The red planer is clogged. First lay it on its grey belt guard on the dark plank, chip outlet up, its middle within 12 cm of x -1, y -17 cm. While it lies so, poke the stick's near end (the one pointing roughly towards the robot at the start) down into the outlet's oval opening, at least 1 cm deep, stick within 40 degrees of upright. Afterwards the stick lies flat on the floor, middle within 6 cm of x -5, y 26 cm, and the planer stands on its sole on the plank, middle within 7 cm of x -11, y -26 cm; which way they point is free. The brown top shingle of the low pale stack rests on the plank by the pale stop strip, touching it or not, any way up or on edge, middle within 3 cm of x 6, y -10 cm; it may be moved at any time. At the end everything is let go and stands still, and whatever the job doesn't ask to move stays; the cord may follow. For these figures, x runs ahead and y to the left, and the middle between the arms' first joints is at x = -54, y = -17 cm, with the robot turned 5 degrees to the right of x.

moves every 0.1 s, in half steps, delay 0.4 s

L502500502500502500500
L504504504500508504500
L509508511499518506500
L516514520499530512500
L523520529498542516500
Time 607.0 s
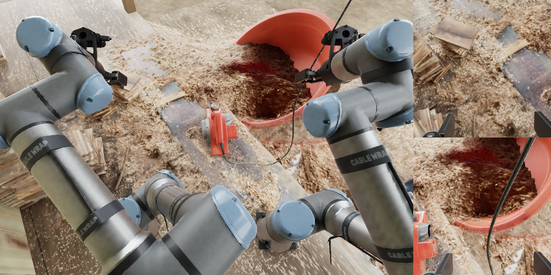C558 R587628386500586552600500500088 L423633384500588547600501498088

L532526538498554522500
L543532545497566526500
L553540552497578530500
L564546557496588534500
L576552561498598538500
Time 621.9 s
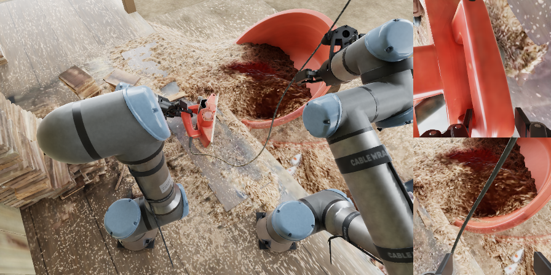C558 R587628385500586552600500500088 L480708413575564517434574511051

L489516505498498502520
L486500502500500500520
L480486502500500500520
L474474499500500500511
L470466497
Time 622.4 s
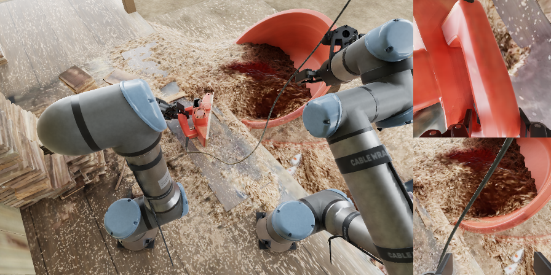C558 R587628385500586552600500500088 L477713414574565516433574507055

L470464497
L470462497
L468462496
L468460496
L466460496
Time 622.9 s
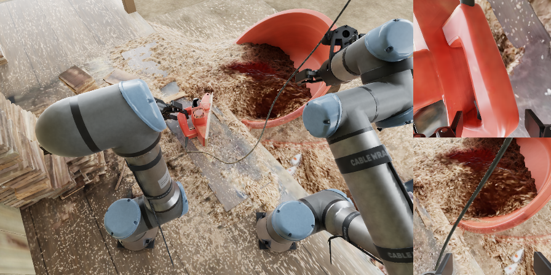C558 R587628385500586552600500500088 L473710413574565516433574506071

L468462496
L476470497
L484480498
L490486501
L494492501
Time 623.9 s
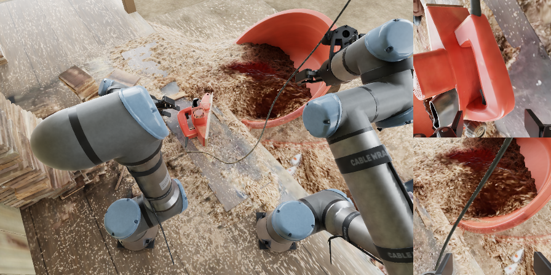C558 R587628385500586552600500500088 L467703412574565516433574506071

hold
hold
hold
L493506493502500504500
L473518475502502514500
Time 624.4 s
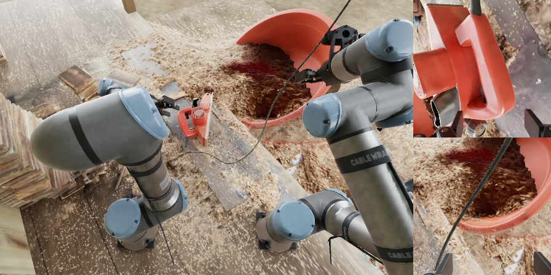C558 R587628385500586552600500500088 L466702412574565517433574507071

L440534445503502528500
L403554409503504547500
L365570372501504564500
L333582341497504580500
L307586316494504590500
L348566350492502572500
L341562339488502575500
L342556330484500575500
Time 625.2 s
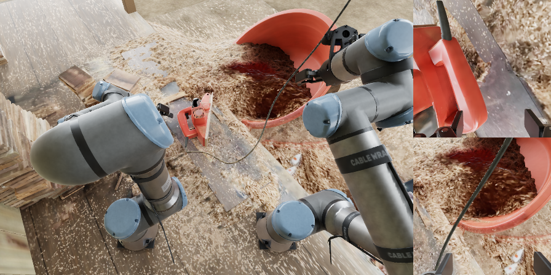C558 R587628385500586552600500500088 L454709401558579517419558509071

L339550317479498578500
L346542314475496576500
L370532333477494566500
L404522369480494550500
L439512413486496533500
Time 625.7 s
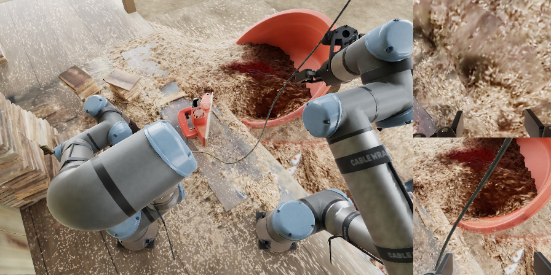C558 R587628385500586552600500500088 L428719376521597511402520508071

L466508448492498517500
L483504472495498509500
L494504485
L497502492
L500502496
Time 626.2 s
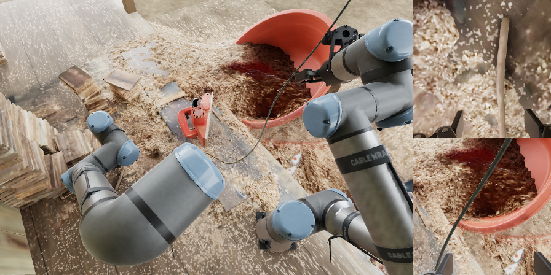C558 R587628385500586552600500500088 L412723355492600501400492505071

hold
hold
hold
hold
hold
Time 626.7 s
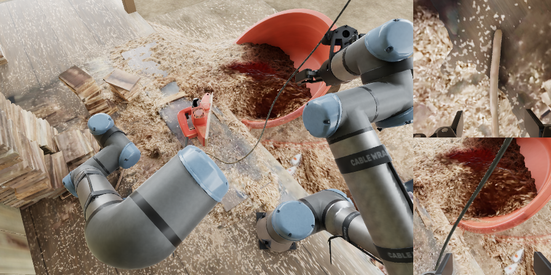C558 R587628385500586552600500500088 L411723353491600500401491505071

L494510497500502498470
L489522495500504498470
L483530492500506498470
L483530492
L489534495500504498479
L492538497500502500495
L496540498
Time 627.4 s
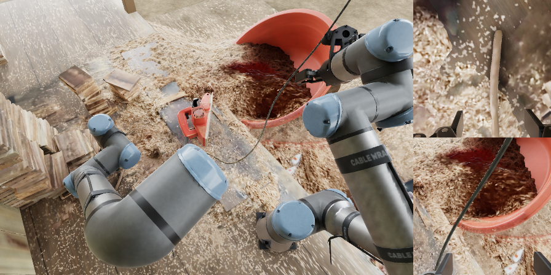C558 R587628385500586552600500500088 L410725353491600500401491506053

L498540500
L498536500
L498530500
L498522498
L498516498
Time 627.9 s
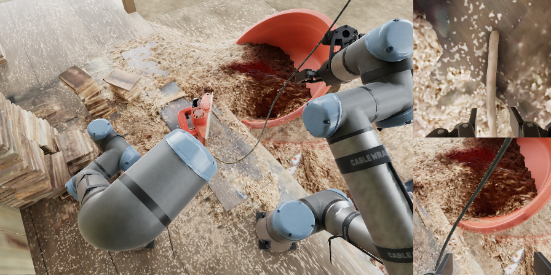C558 R587628386500586552600500500088 L409730352492600500401492507040

L500512498
L498506500500500500460
L500504500500500500460
L500500500500500500460
hold
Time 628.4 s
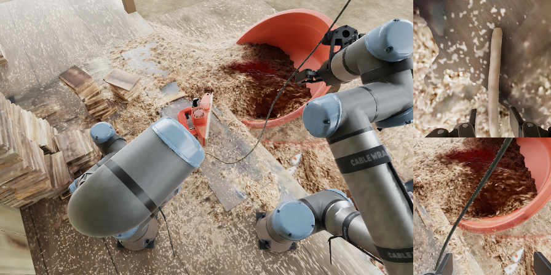C558 R587628386500586552600500500088 L409734352491600501401491507041

L504492496500500500468
L504488496500500500486
L504490498500500500490
L502492498500500500490
L500494500500500500490
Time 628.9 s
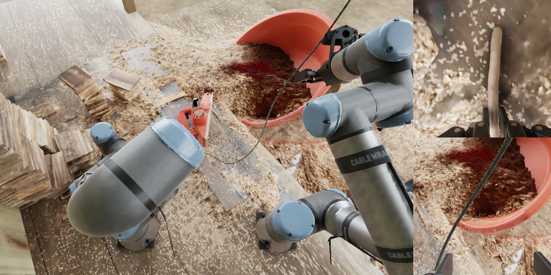C558 R587628386500586552600500500088 L409733352491600501401491507011

L498496500
L498496502
L498496502
L498498502
L498494502
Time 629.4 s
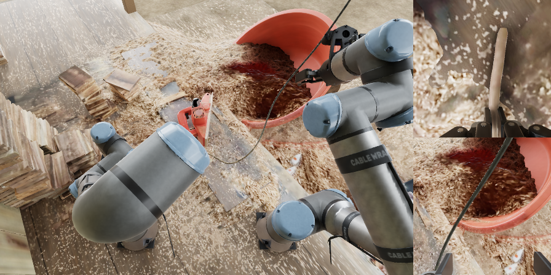C558 R587628386500586552600500500088 L410732352492600501401491507011

L498490500
L498478500
L498468500
L498460500
L498458500
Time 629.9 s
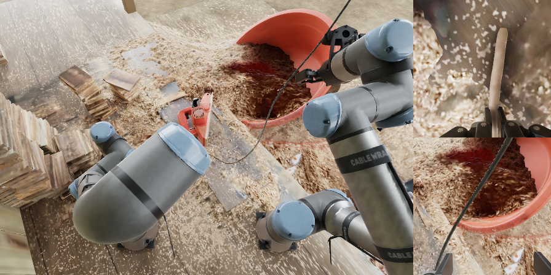C558 R587628386500586552600500500088 L409732352491600501401491507011

L498456502
L496454502
L496454502
L496454502
L496454500
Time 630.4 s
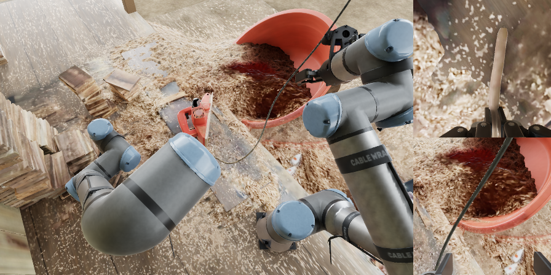C558 R587628386500586552600500500088 L409726352491600501401491507011

L496454500
L498452500
L498454500
L498466502
L498478500
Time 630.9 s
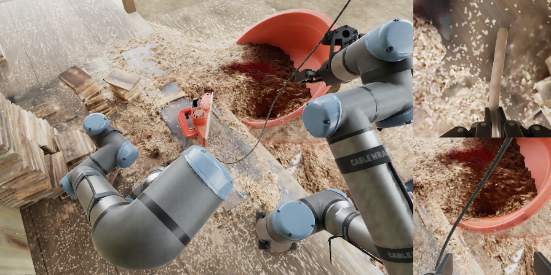C558 R587628386500586552600500500088 L408719352491600501401491507011

L500488500
L500494500
hold
hold
hold
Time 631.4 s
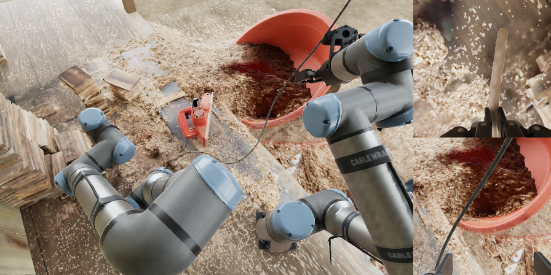C558 R587628386500586552600500500088 L408714352491600501401491507011

hold
L499498510502500502490
L500486540508502505490
L505468585519504510490
L517444641532506516490
L540420698546508517490
L579396746559512515490
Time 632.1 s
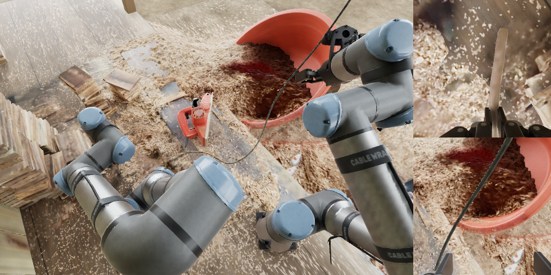C558 R587628386500586552600500500088 L408713353491600501401491507011

L574412703549510509490
L620398725558514504490
L599424662542512501490
L648406687553516494490
L705386702562520485490
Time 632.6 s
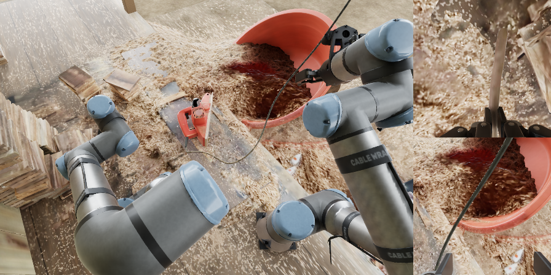C558 R587628386500586552600500500088 L414702382483596524402481508011

L679406665550518485490
L729390666557522478490
L678420616540518482490
L721408613545522475490
L753402598544524467490
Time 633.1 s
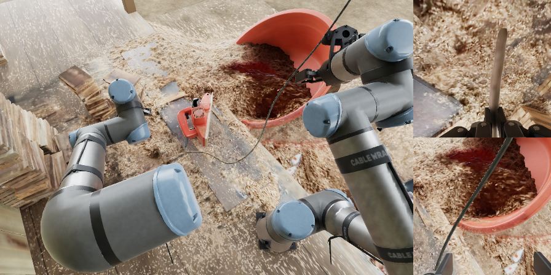C558 R587628386500586552600500500088 L434689408488587549402481510011

L707420573535520472490
L719420558534522470490
L701428540529520471490
L668442527523518476490
L621460515516514482490
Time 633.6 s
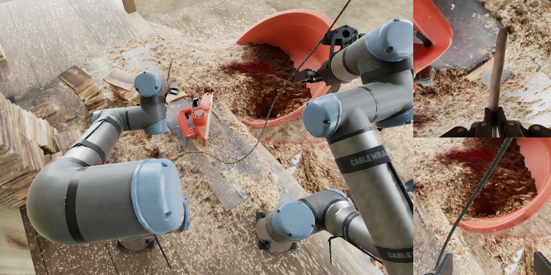C558 R587628386500586552600500500088 L466675426504573568402490517011

L576476508509508489490
L540488502505504494490
L520494502
L510498501
L504500500
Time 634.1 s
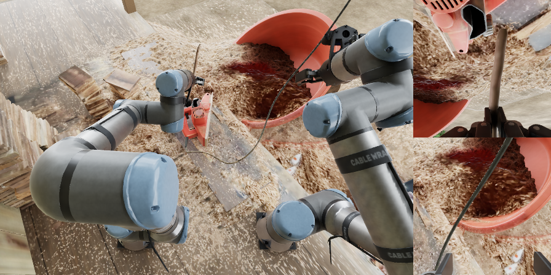C558 R587628386500586552600500500088 L490666431519563575403499525011

hold
hold
hold
hold
L503508494513502495490
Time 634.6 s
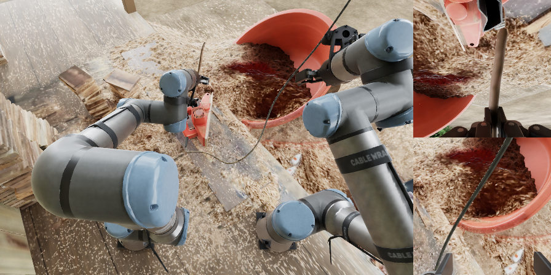C558 R587628386500586552600500500088 L493665431521562576403500526011

L507516491525504493490
L511524487535506490490
L512528483540506488490
L512524485535506490490
L508526487525504493490
L505526491515502496490
L501528492508502497490
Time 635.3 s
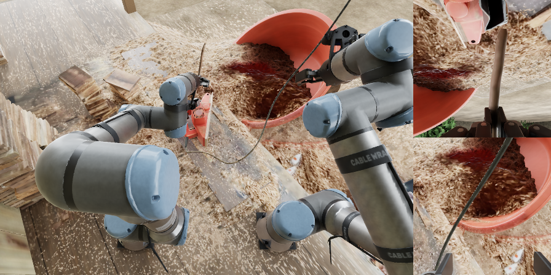C558 R587628386500586552600500500088 L494667430524551583404500528011

L501526494
L500526496
L500520496
L498520496
L498518496
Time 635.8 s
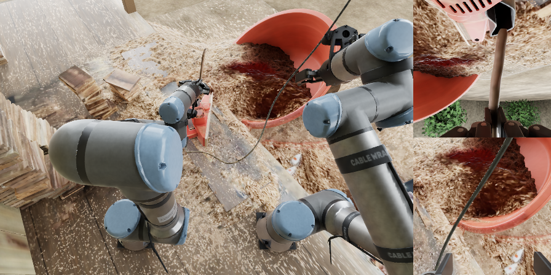C558 R587628386500586552600500500088 L495671429526542587404500529011

L498518496
L498516496
L499516494
L499514494
L498514496
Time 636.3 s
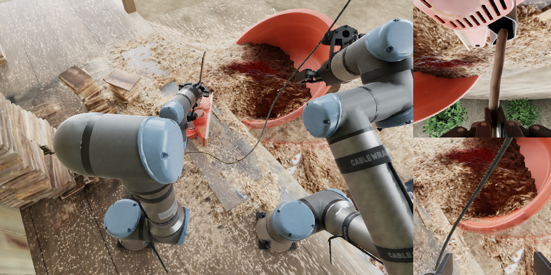C558 R587628386500586552600500500088 L495673429527542587404500529011

L498512496
L498512496
L500510496
L500510496
L500510496
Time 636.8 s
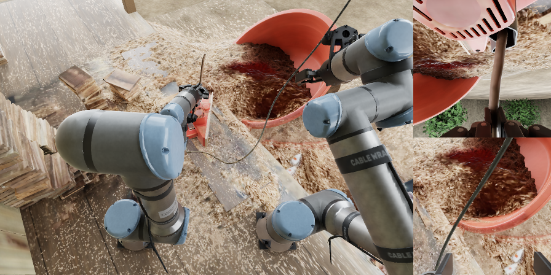C558 R587628386500586552600500500088 L495675428527542587404500529011

L500510496
L500512496
L500512496
L500512496
L500510496
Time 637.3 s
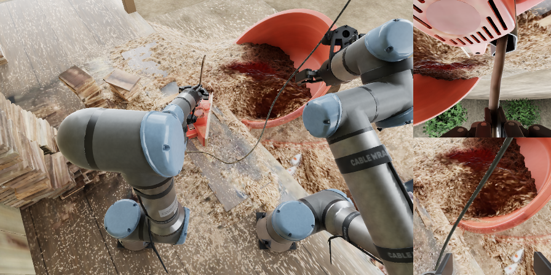C558 R587628386500586552600500500088 L495676428527542587404500529011

L500510496
L500508496
L500506496
L500506496
L500504498
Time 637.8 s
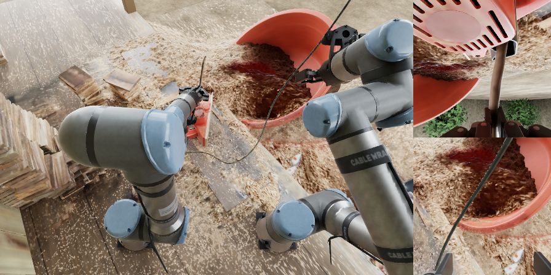C558 R587628386500586552600500500088 L495677428527542587404500529011

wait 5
L502488504
L501476506
L501464510
L500456514
L500452514
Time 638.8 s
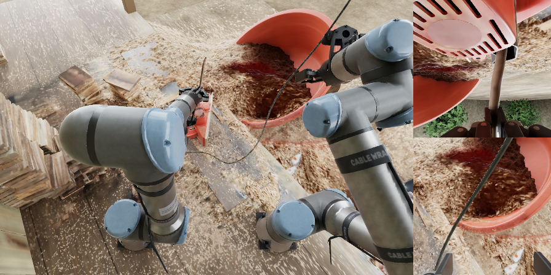C558 R587628386500586552600500500088 L495678427527542587404500530011

L500450514
L501446512
L501452510
L501452510
L501450510
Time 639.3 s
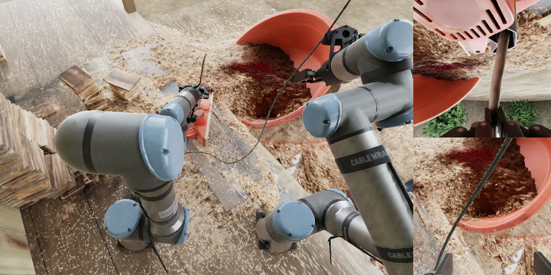C558 R587628386500586552600500500088 L495674428527543586405500530011

L501448510
L501454510
L501464508
L499474506
L500484504
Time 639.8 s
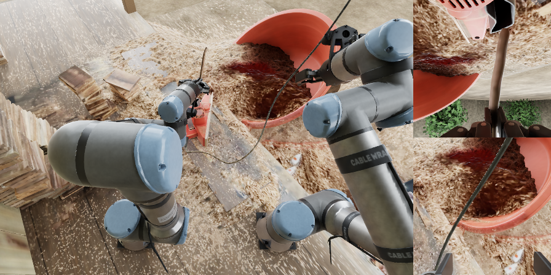C558 R587628385500586552600500500088 L495667430527543586405500530011

L500488502
L500490502
L500492502
L498492502
L498496502
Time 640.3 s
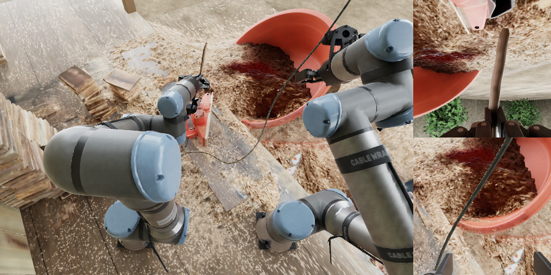C558 R587628385500586552600500500088 L495664431527543586405500530011

hold
hold
hold
hold
L494504501498498502490
